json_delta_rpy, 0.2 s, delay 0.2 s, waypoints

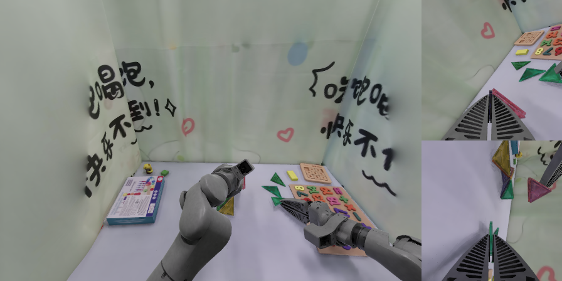R 343 -264 34, 80 44 -41, 35 20 91, 6. L 404 -85 138, 79 -37 -48, -61 -56 -57, 4. Base. Camera -120 24 584, 87 0 -50, 0 -100 0

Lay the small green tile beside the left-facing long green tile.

{"right": {"position": {"x": -5.6, "y": -4.7, "z": 0.1}, "rotation": {"roll": -3.7, "pitch": 6.5, "yaw": -0.1}, "grip": 0.17}, "left": {"position": {"x": -0.7, "y": -1.2, "z": 0.7}, "rotation": {"roll": -8.3, "pitch": 5.3, "yaw": 2.2}, "grip": 0.00}, "base": {"forward": -0.1, "left": 0.0, "turn_left": 0.0}}
